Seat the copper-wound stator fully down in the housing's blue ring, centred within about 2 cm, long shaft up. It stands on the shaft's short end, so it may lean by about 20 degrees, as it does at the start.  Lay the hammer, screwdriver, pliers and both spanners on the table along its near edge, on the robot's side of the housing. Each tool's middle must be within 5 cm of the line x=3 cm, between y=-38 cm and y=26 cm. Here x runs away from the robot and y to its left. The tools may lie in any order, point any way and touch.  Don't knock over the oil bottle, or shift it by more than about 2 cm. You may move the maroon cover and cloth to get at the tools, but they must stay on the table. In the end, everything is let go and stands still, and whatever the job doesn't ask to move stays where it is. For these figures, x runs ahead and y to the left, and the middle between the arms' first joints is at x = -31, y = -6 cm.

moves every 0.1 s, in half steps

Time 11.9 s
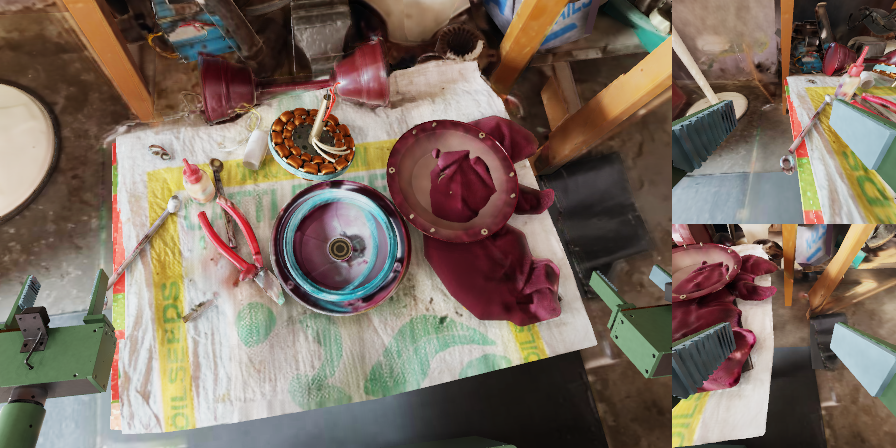C570 R610667292489563577599503512086e638657163 L414666288491538592599499510086e428659140

R496502504500502504500e496502504
R491510507494510517500e483506508
R476516516490518533500e464512518
R461518524489526547500e449516527
R446516530486530557500e438516533
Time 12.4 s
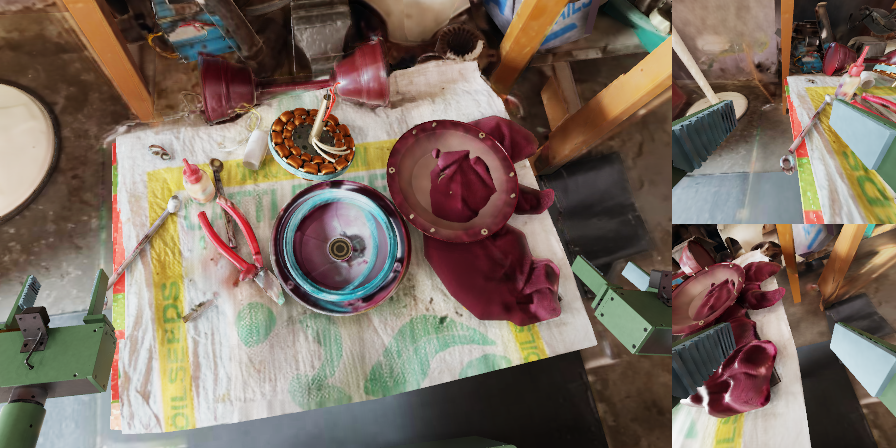C570 R603669296482563575595532496086e630660168 L414666288491538592599499510086e428659140

R432514535483530563500e429516541
R421510538481530566500e423514544
R415504537478530568500e423510546
R414496533477526566500e425504544
R416492529477522560500e431500541
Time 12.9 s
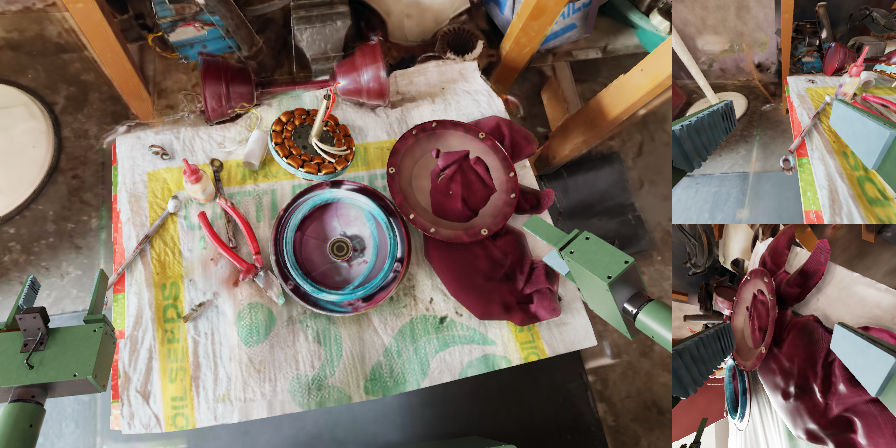C570 R581669307462560571554576464086e611662180 L414666288491538592599499510086e428659140

R427490524480518550500e444498534
R444490516484512536500e459496526
R467496506490506521500e474498513
R490502501495502508500e490498503
R502504498
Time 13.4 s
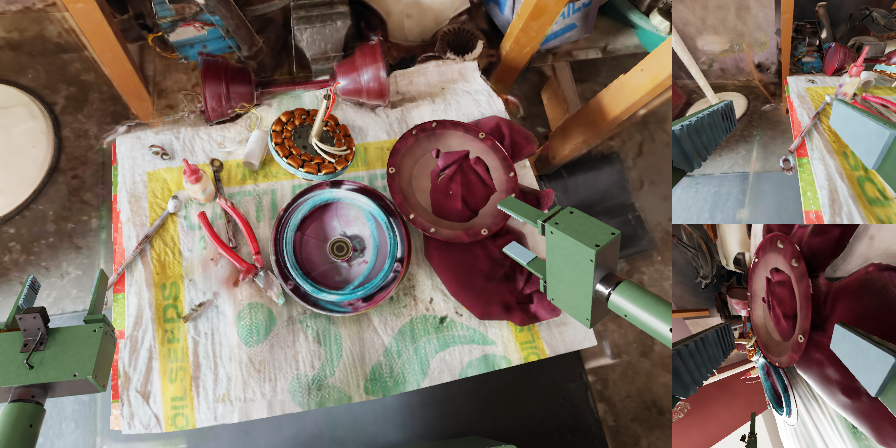C570 R570667310454556568533583454086e603662185 L414666288491538592599499510086e428659140

R504506496
R502506496
R502506496
R505506494
R505506494
R502506496
R502506496
R504506496
R504506496
R504506496
R502502498
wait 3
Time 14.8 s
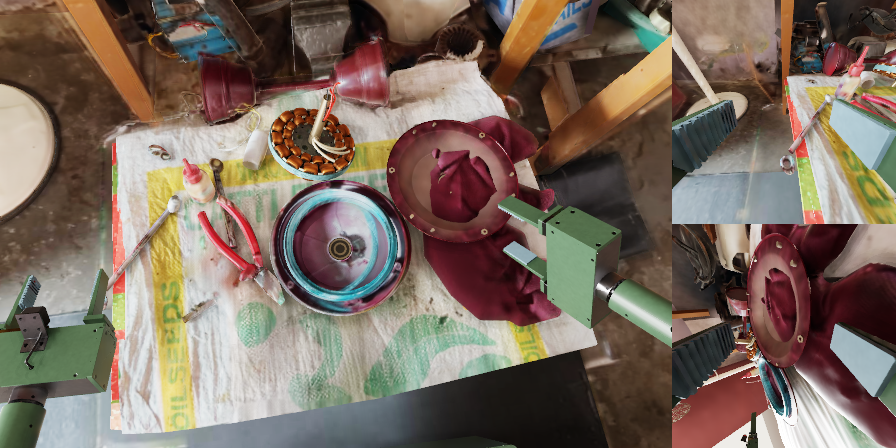C570 R570667310454557568532582453086e603662185 L414666288491538592599499510086e428659140

R500512500500500500460
R498520504500500500460
R496522504500500500462
R496522504500500500482
R496522504
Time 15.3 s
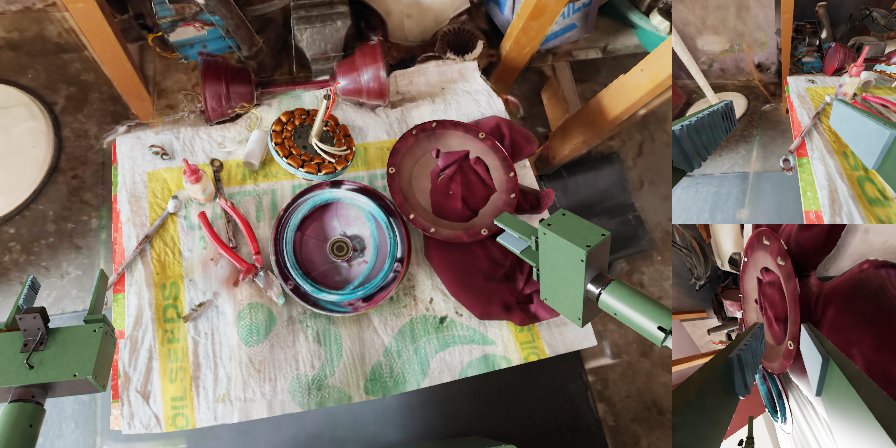C570 R570672312454557568532582453032e603662184 L414666288491538592599499510086e428659140

R495520506
R493520511
R490520515
R491516513
R491514513
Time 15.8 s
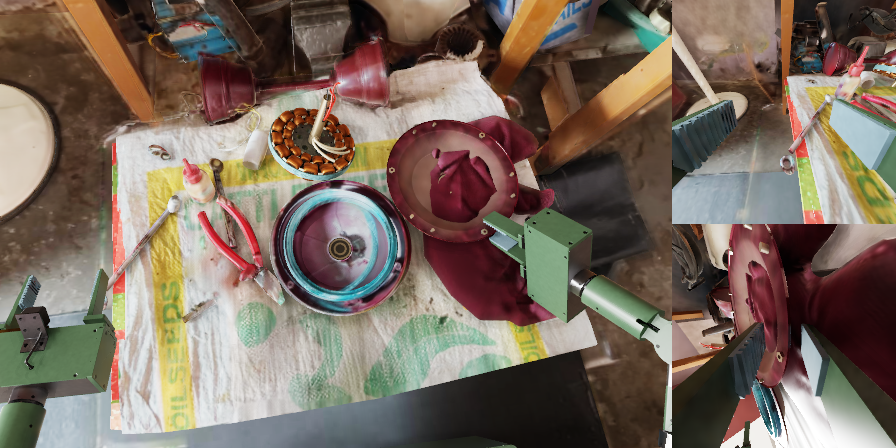C570 R568678314454557568532582453032e602662185 L414666288491538592599499510086e428659140

R488514517
R488516519
R490512515
R495506506500500500468
R500502500500500500468
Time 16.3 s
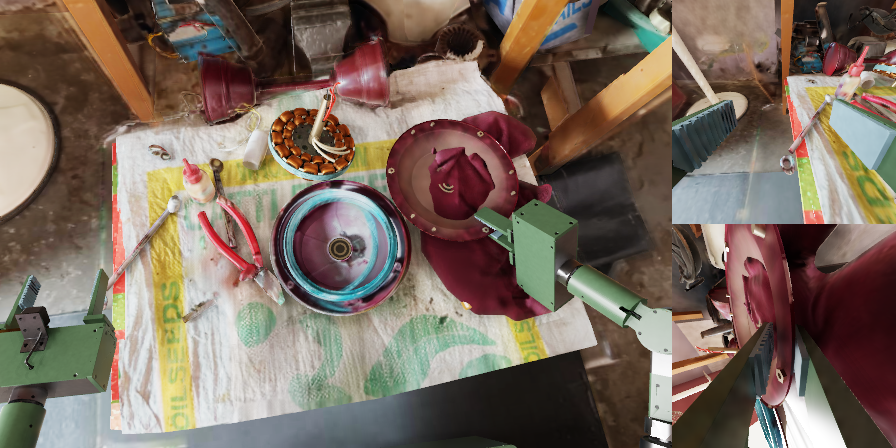C570 R565680318454556569532583454016e601662188 L414666288491538592599499510086e428659140

R500500500500500500484
R500502500500500500484
R500500500500500500484
R502490496506500505490
R503480494513500509490
R503480492515500510490 L500488500
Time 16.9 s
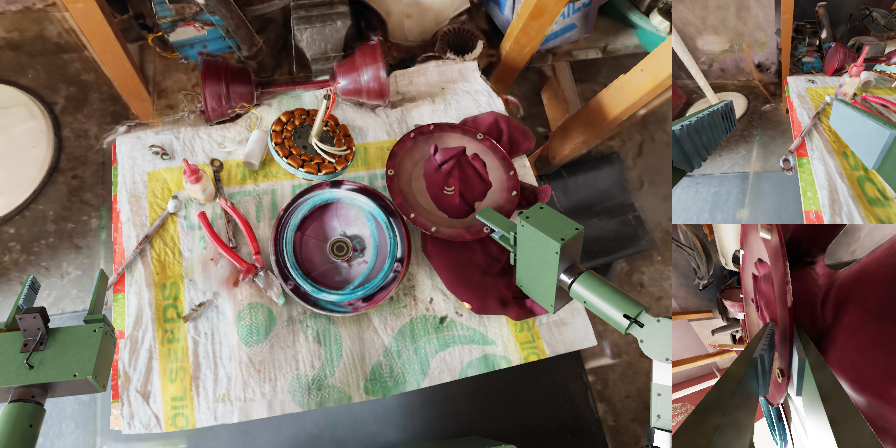C570 R565677318451549572527587459013e602662184 L415665288491538592599499510086e428659140

R503482492513500507487 L500476500
R503484494511500507488 L500472500
R503484494511500507489 L500472500
R503488494509500507489 L500480500
R503488492506500505489 L500480500
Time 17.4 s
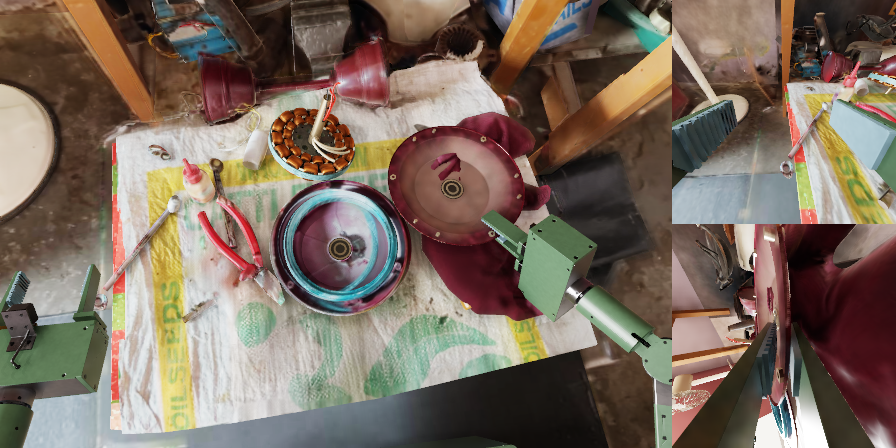C570 R566674315448540576522592467011e605662178 L414659288491538592599499511086e427659142

R503484490506500503490 L500474500
R503482490506500505490 L500472502
R503484490506500505490 L500474502
R501484490506500503490 L500472500
R501484488506500505490 L500472500e480502514
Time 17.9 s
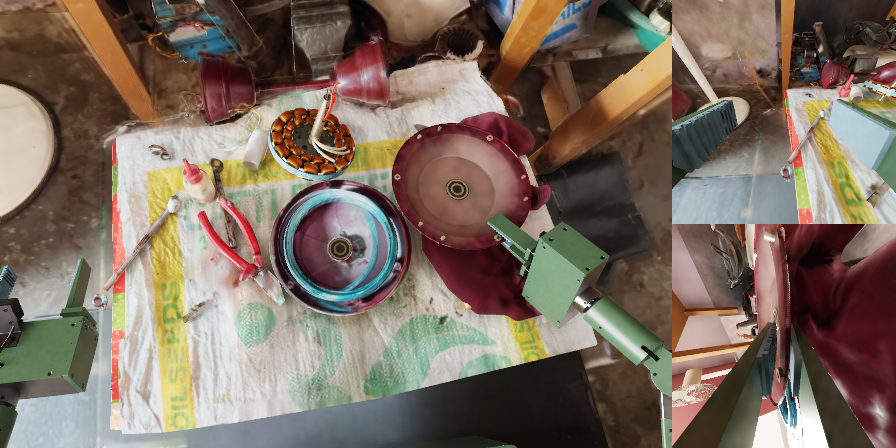C570 R566670312447534578519594471011e607661174 L415652288491538592599498510086e425660146

R503484490506500505490 L500474500e480502514
R504482486 L500474500
R502480482504500502490 L500472500
R502480482 L500472502
R502484484504500502490 L500474502
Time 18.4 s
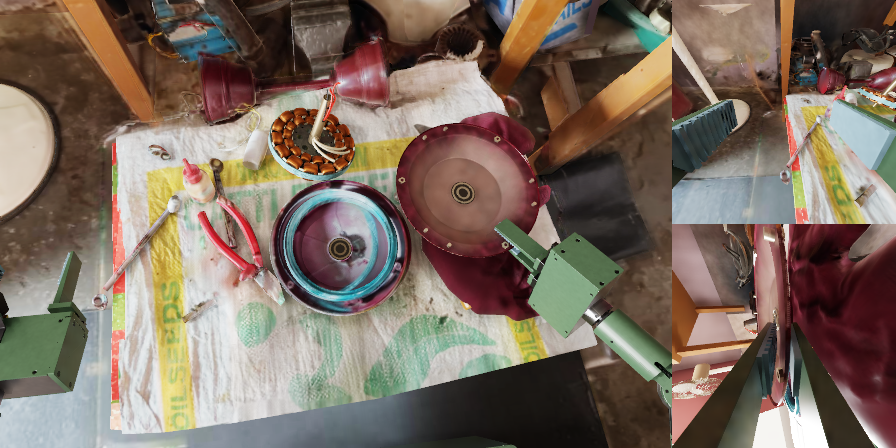C570 R567665308446530579517595475011e608661170 L415644288491538592599498510086e422661150

R501490492 L500486500
hold
hold
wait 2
R480500500500496502490e497502506
R424504498497486506490e488504521
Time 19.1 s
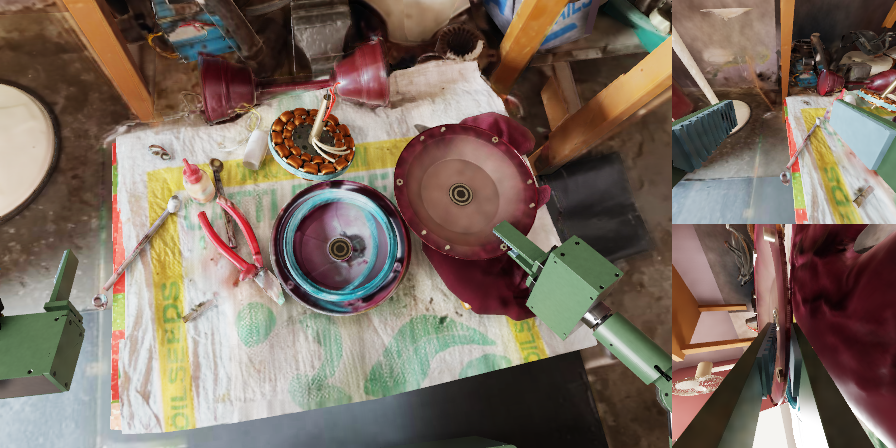C570 R563665308444529577516596476011e608661170 L415643288491538592599498510086e422661151

R354504490495472508490e475506542
R293498475495460510490e465508559
R254494453495450510490e460506572
R237492425498442504490e455502582
R243494400500440498490e452496587
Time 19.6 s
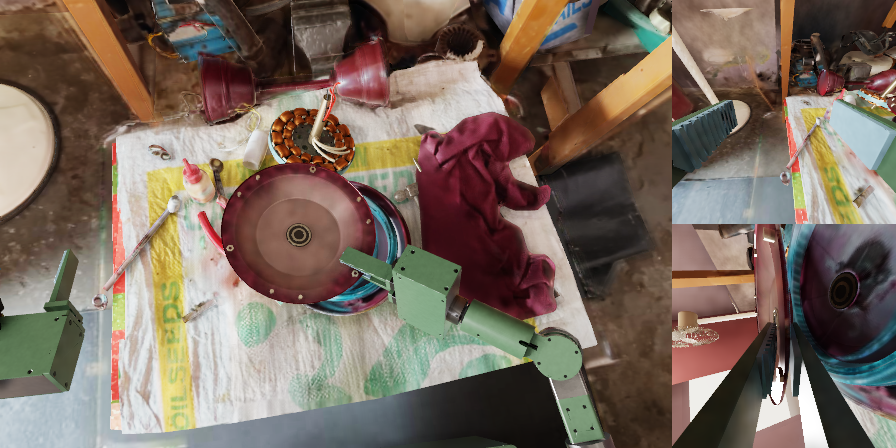C570 R503666294415529544521595479011e599661187 L415643288491538592599498510086e421661151

R266504378501440492490e454492588
R303518368504442486490e457488584
R347528375506448483490e461484576
R389536393508458481490e469484565
R428532422508470485490e477486548
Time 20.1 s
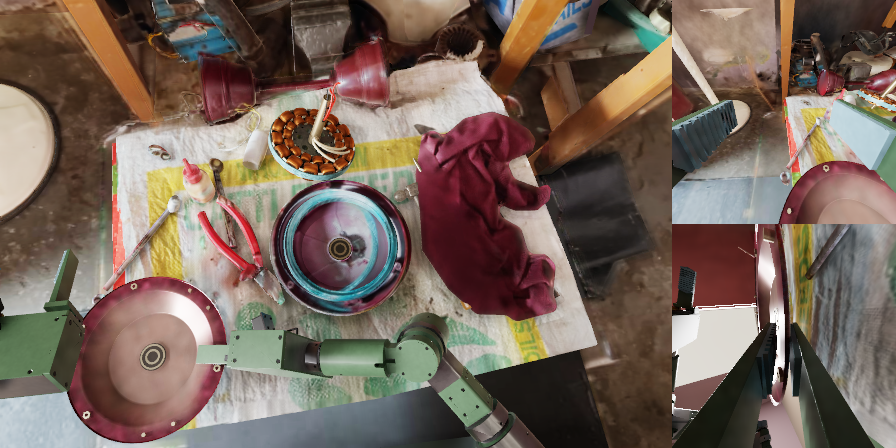C570 R460674261409541502541591498011e589658206 L415643288491538592599498510086e421661151

R465520456505482490490e487492527
R487506487502494496490e495496510
hold
hold
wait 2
R500512500
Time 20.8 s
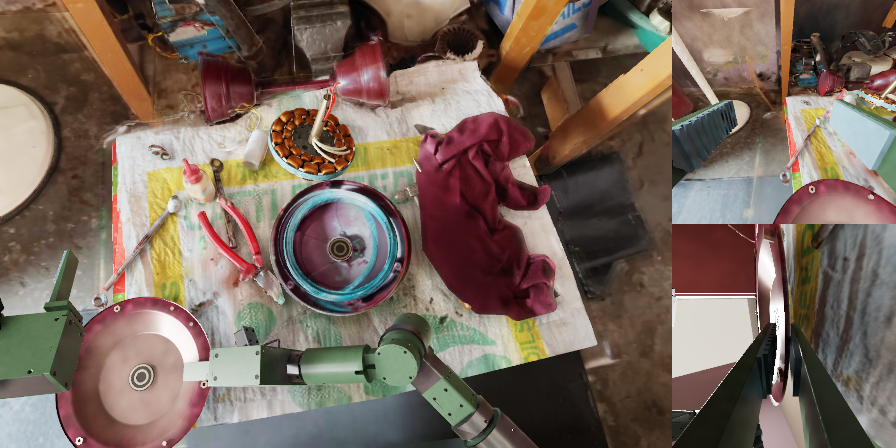C570 R456676258410544498544590501011e587657209 L415643288491538592599498510086e421661151

R500524500
R500518500
R502518500
R500524500
R500516498500500500521e509502509
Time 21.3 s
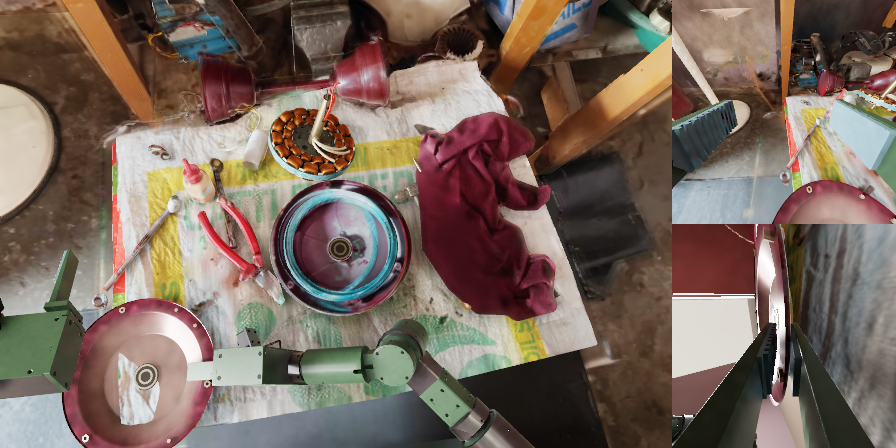C570 R456681258410543498543590501014e588658209 L415643288491538592599498510086e421661151

R500504498500500500522e509502511
R502502500500500500514
hold
hold
hold
R512498501
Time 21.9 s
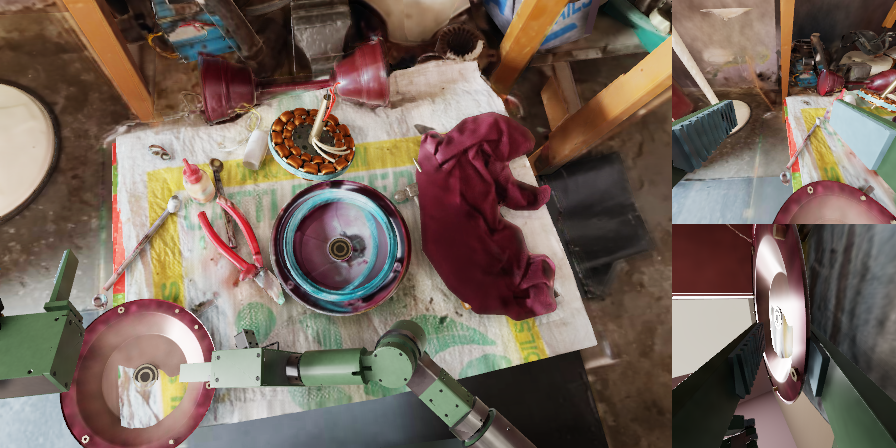C570 R456680258410543498543590501032e589658210 L415643288491538592599498510086e421661151

R524494501
R528494501
R520498500
R518496502
R524492501
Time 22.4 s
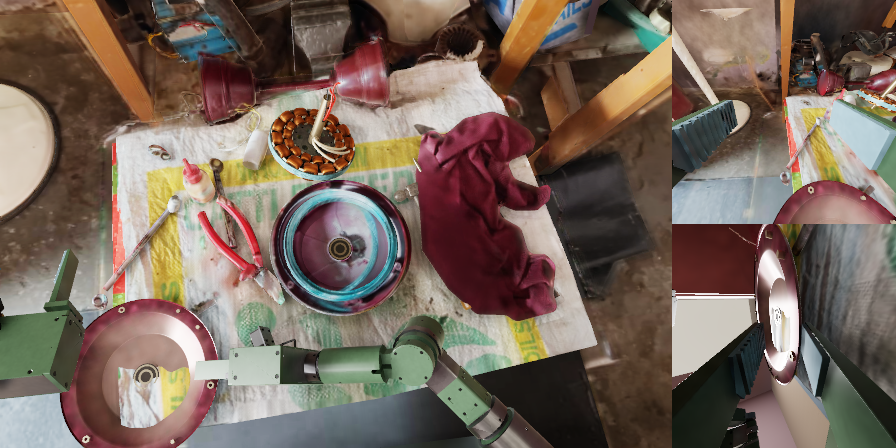C570 R462678258410543499543590501032e593659209 L415643288491538592599498510086e421661151

R524494501
R515486496500500500540
R507476493500500500540
R503478494500500500527
R503478494500500500508
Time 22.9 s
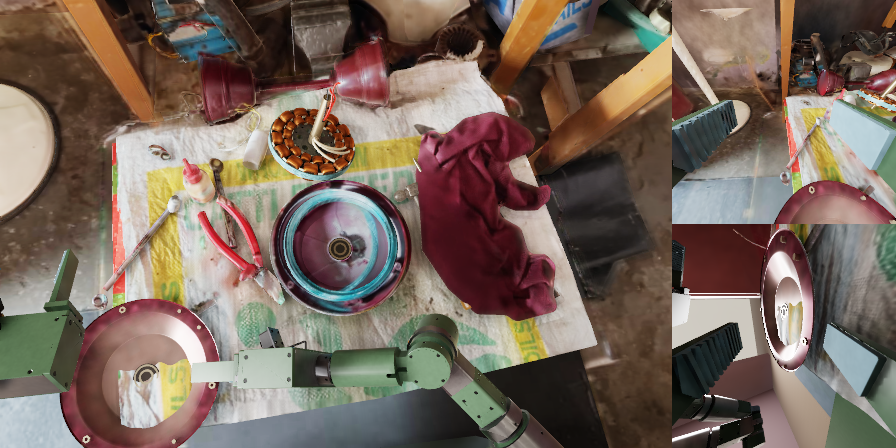C570 R465673257409542498542591501074e596660209 L415643288491538592599498510086e421661151

R505476492
R505474492
R505474492
R502484496
R502486496
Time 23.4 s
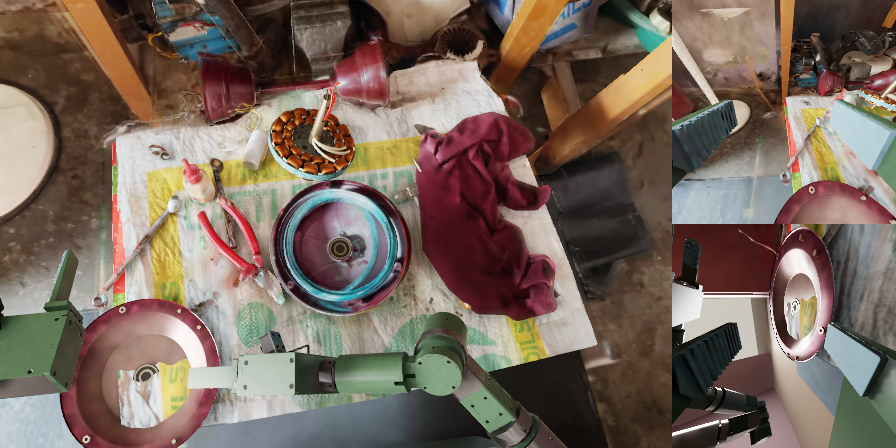C570 R466667255409542498542591501075e596660209 L415643288491538592599498510086e421661151

R503478494
R503482494
R500494498
hold
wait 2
R510502503502498496500e505500507
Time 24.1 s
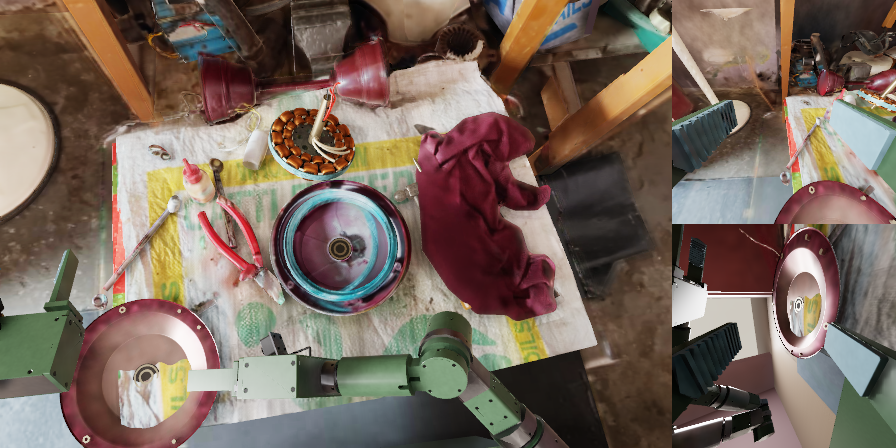C570 R467664254410543498543590501075e597660209 L415643288491538592599498510086e421661151

R533512510505496490500e518500516
R566524521510492483500e537502528
R599532531515488473500e554500540
R630536542518488466500e567498550
R657538551518490460500e581492555
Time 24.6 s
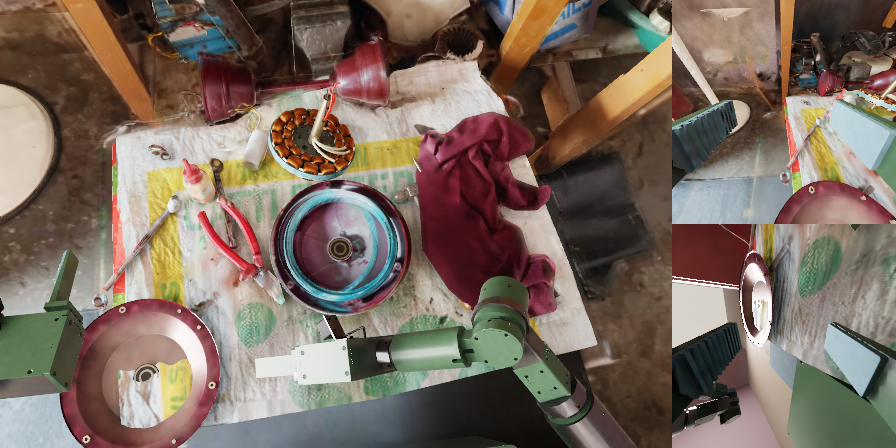C570 R492672261422563496562577516075e609659218 L415643288491538592599498510086e421661151

R681532556521490454500e588486558
R699524560522492450500e592480558
R711512559520496448500e594472557
R717496556518498446500e595466555
R712482549516502447500e589462548
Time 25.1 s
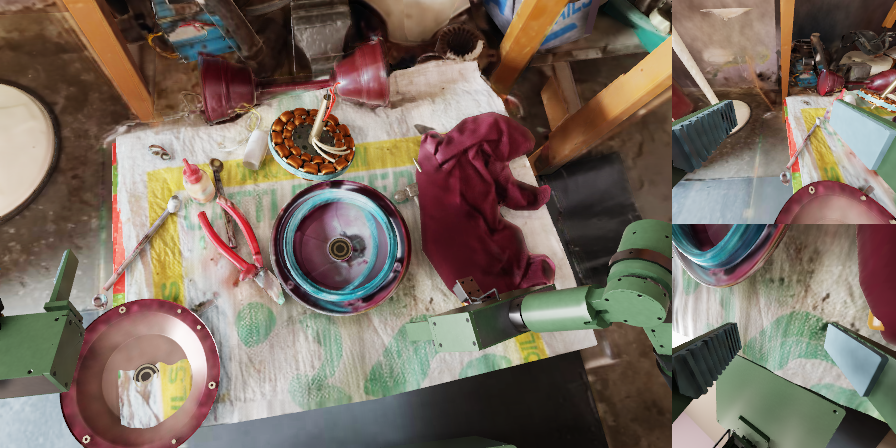C570 R547675276461592507589535530075e633653233 L415643288491538592599498510086e421661151

R697472540513506451500e582462537
R676466527511508457500e573464530
R645466518510508467500e562468521
R607472512507506475500e545476513
R562482505504504484500e523486509
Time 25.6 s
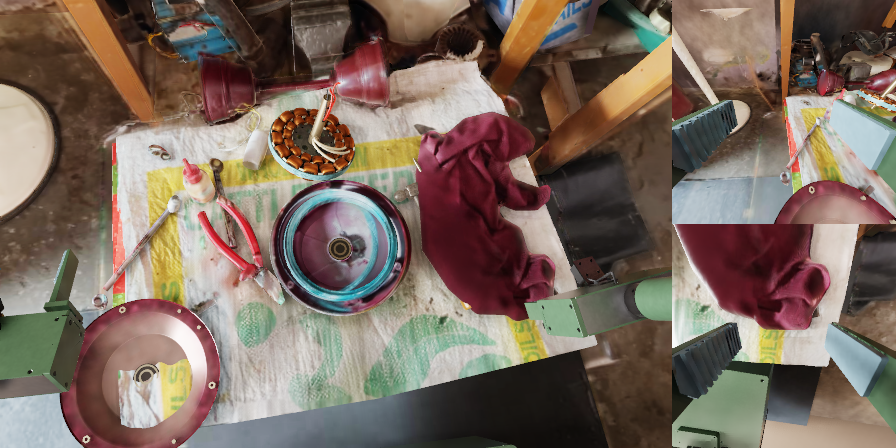C570 R585668281493598516596502526075e649645239 L415643288491538592599498510086e421661151

R522492502e510494503
hold
hold
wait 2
R500512504
R499522508
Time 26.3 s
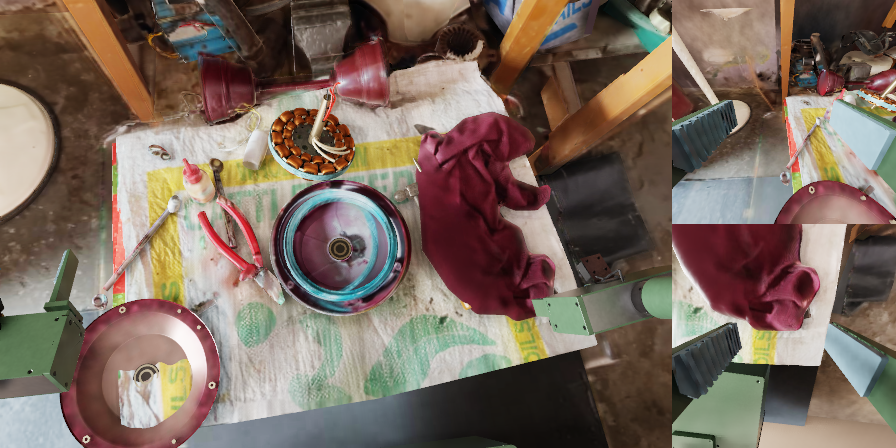C570 R587668282495598517597501526075e651645240 L415643288491538592599498510086e421661151

R499526510
R499526508e522490500
R500516504e521486506
R501516506
R499524508
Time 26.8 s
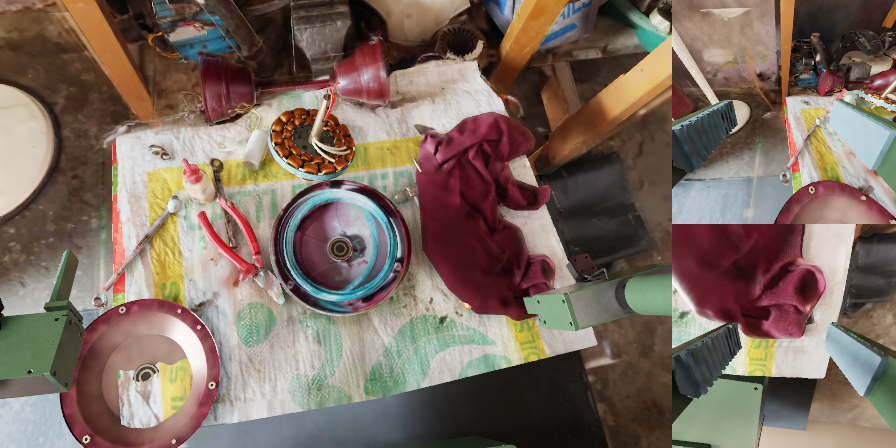C570 R586674284495598517597501526075e654644239 L415643288491538592599498510086e421661151

R499526510
R501526510
R499526508
R499526508e510496499
R499520506e510496501
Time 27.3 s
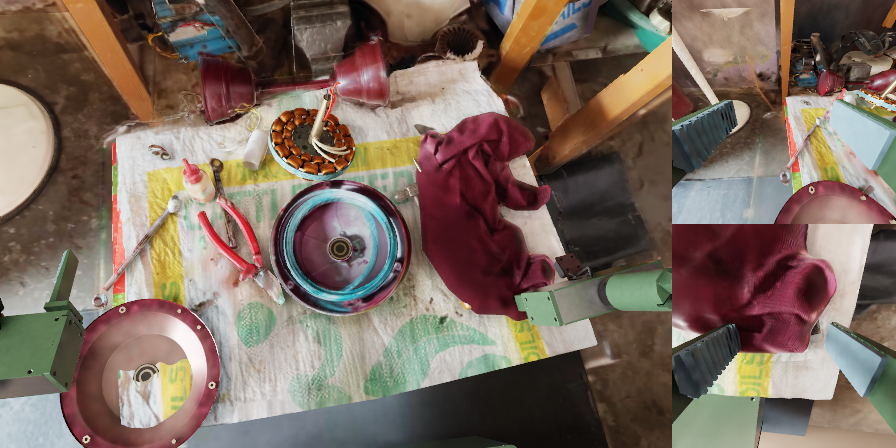C570 R586681287495598517596500526075e655644237 L415643288491538592599498510086e421661151

R501520508
R499524510
R499526508
R499522506
R496510514
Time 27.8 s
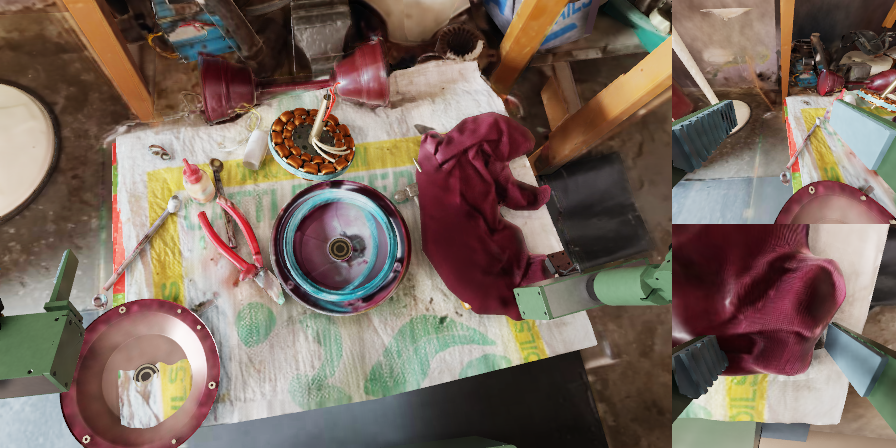C570 R586687289495598517597500526075e656644236 L415643288491538592599498510086e421661151

R495502524
R493500527
R491500527
R494500517
R496498520
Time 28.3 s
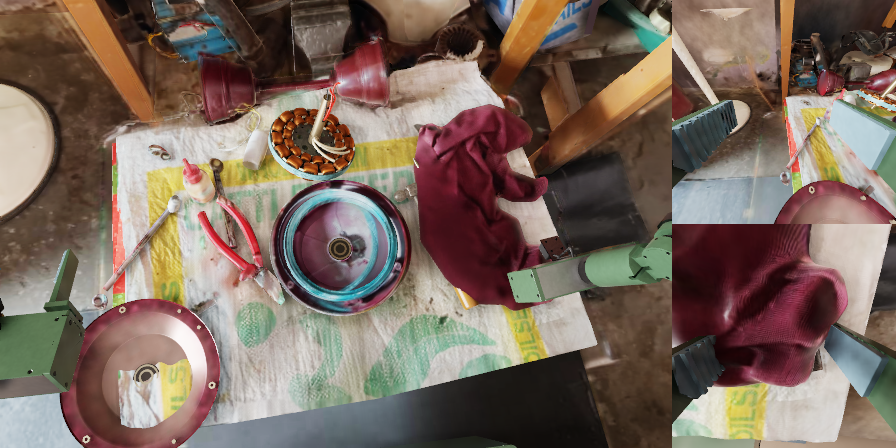C570 R585687295495598517597500526075e653644240 L415643288491538592599498510086e421661151

R493500523
R491500527
R491500527
R493498527
R493498527
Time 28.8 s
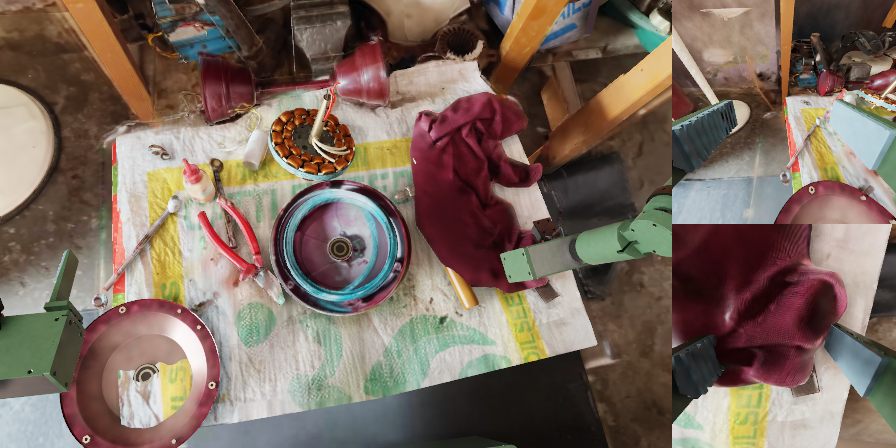C570 R583687302495598517597500526075e650642244 L415643288491538592599498510086e421661151

R496500518
R494500517
R493500523
R493500527
R493500527
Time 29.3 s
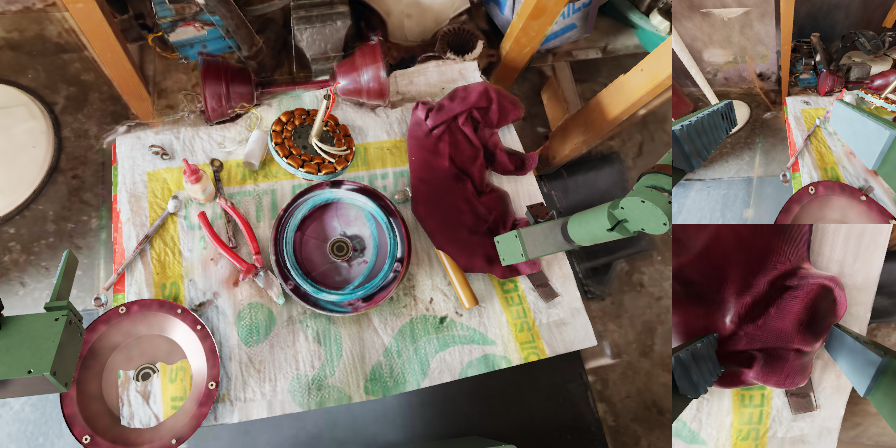C570 R581687309495598517597500526075e647641247 L415643288491538592599498510086e421661151

R491500527
R491500527
R494498517
R494498517
R493500525
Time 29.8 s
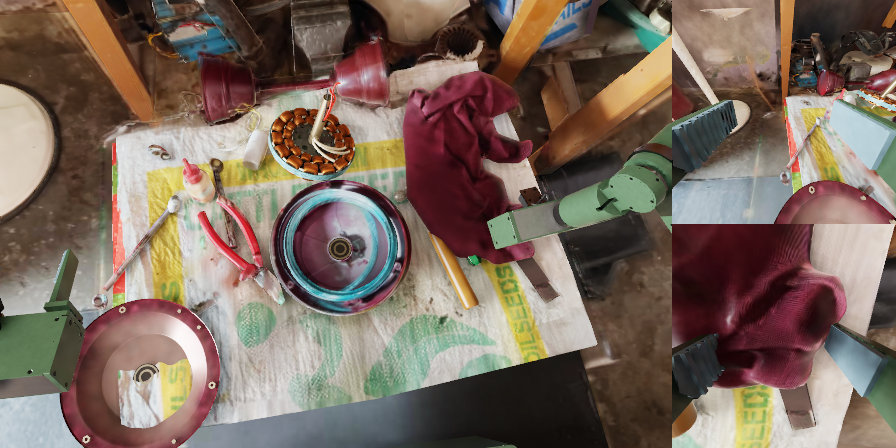C570 R580687315495598517597500526075e644639251 L415643288491538592599498510086e421661151

R493500527
R493500525
R491500525
R491498527
R494500519
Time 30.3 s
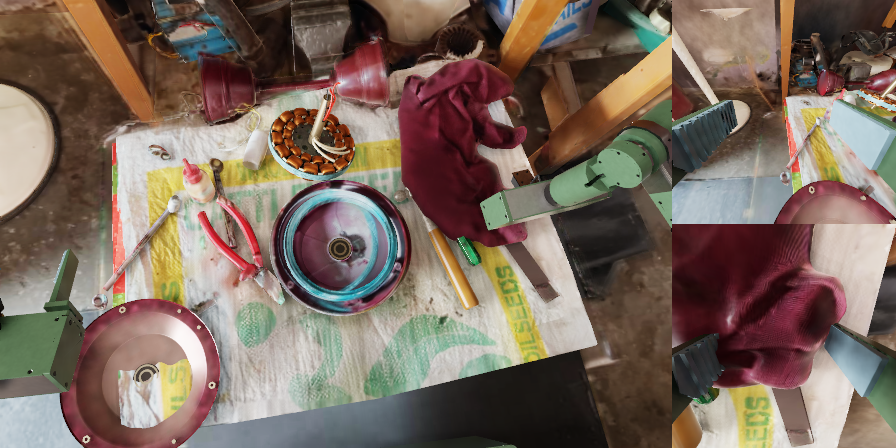C570 R578687322495598517597500525075e640637255 L415643288491538592599498510086e421661151

R496500518
R493500523
R493500527
R493498527
R491498527
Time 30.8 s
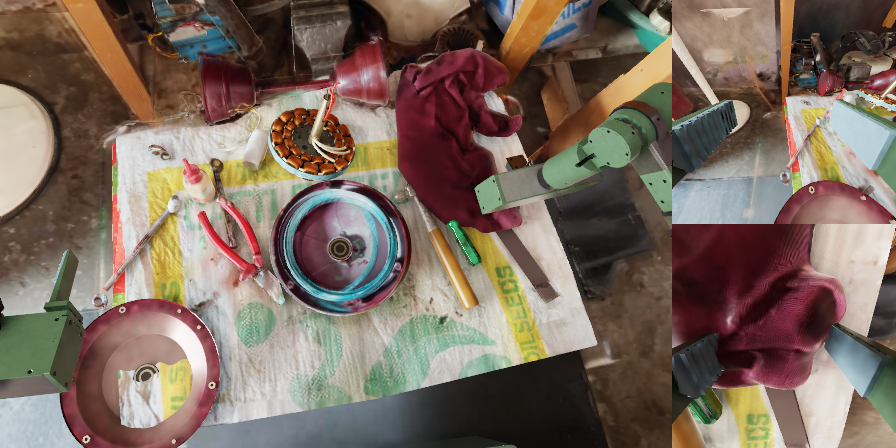C570 R576687328495598517597500525075e637635259 L415643288491538592599498510086e421661151

R491500527
R494500517
R494500517
R493500523
R493498527
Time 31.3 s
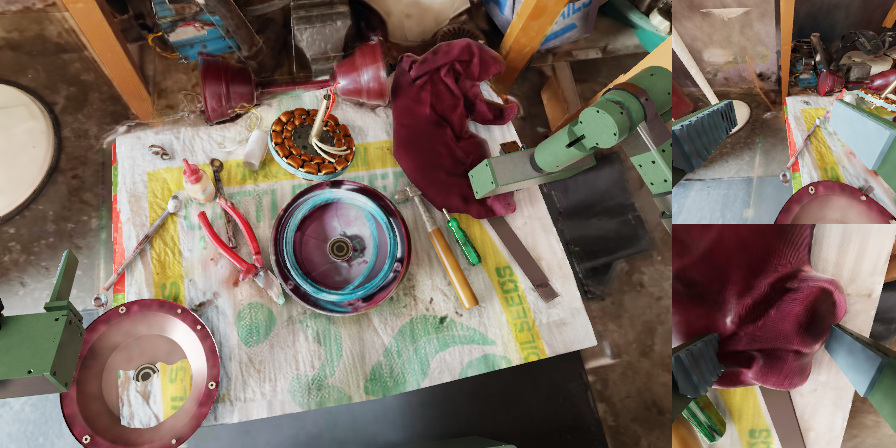C570 R575687334495598517597500525075e633632262 L415643288491538592599498510086e421661151

R493498527
R493498527e473496509
R493500527e471496507
R492500515
R492500517
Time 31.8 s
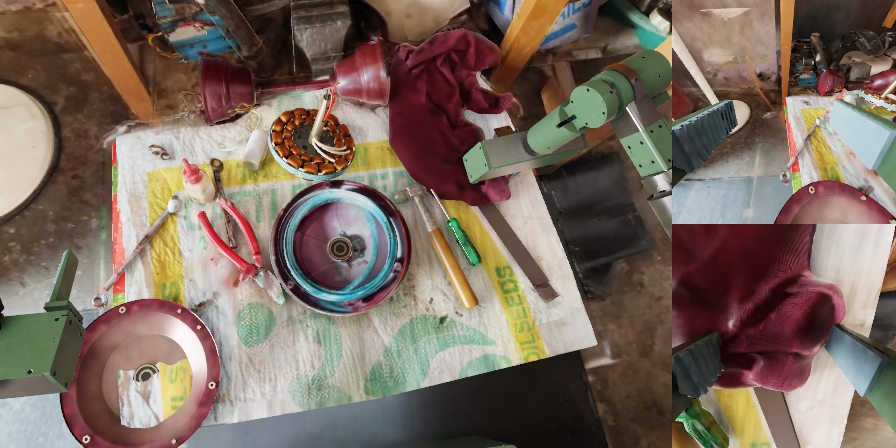C570 R573687341495598517597500525076e628631265 L415643288491538592599498510086e421661151

R493500523
R493498527
R494500521
R498492500
R504484484e499514488
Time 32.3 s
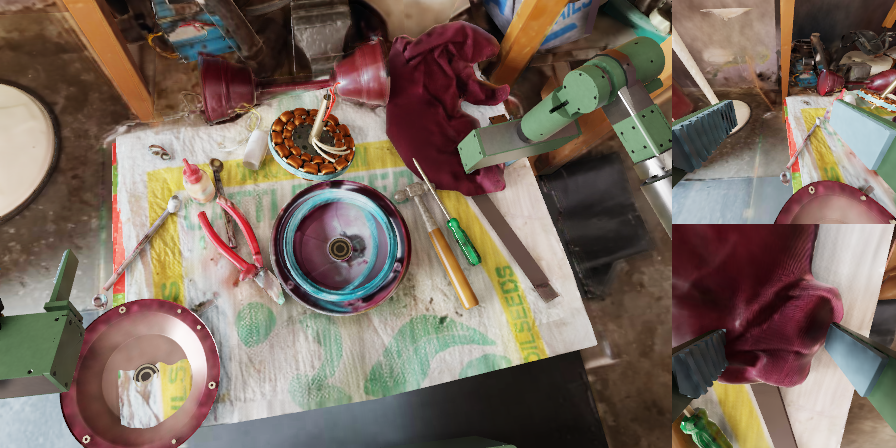C570 R571685345495598518597500526076e625628267 L415643288491538592599498510086e421661151

R506482481e500516486
R504492486
R503492488
R504484482
R506486483
